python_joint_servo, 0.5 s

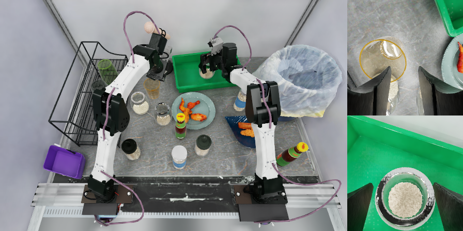R joints 10 142 111 7 -19 -7, 652 -137 93, 80 47 -38, 50 -86 -1, 87. L joints -23 134 131 -58 -5 -1, 502 110 139, 48 -11 -87, -34 -94 -7, 37. Camera -115 15 860, 50 3 -87, 1 -100 -3
right.servo_j([0.173, 2.481, 1.941, 0.121, -0.327, -0.127])
right.gripper.move(0.087)
left.servo_j([-0.402, 2.338, 2.283, -1.004, -0.087, -0.009])
left.gripper.move(0.037)

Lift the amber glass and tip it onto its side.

right.servo_j([0.173, 2.478, 1.952, 0.171, -0.327, -0.127])
right.gripper.move(0.088)
left.gripper.move(0.036)
